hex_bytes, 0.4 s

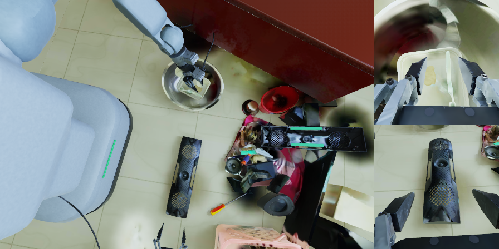R -56 809 -258, 15 60 79, 98 -2 -17, 83. L 59 884 364, 42 86 -29, -58 1 -81, 44. Camera 1002, 0 98 19, 100 0 0

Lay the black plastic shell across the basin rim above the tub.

800800800800800800320AB5CF28AB6017F3B846A3
